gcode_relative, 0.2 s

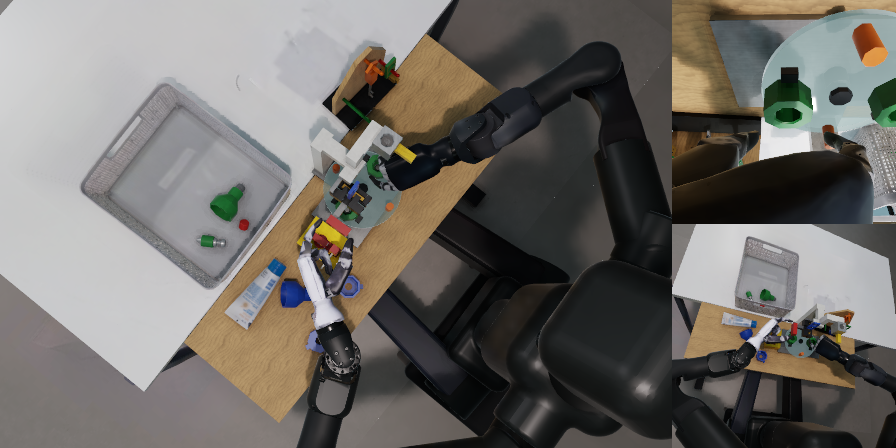R 427 -123 92, 51 1 -86, 0 100 1, 55, tips -30 88 162, -35 160 176, -32 94 110, -52 98 108, -68 101 103. L 415 58 195, -1 -100 8, 100 -1 0, 55, tips -7 103 161, -6 179 166, 9 105 109, 27 109 111, 48 115 108. Camera 356 140 1351, 6 -8 -99, -81 -59 0

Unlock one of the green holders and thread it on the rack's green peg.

T1 G91 G1 X0.2 Y0.2 Z0.6 A0.0 B0.0 C0.0 S60.7
T2 G91 G1 X-0.7 Y5.3 Z-0.1 A0.0 B0.0 C0.0 S61.3
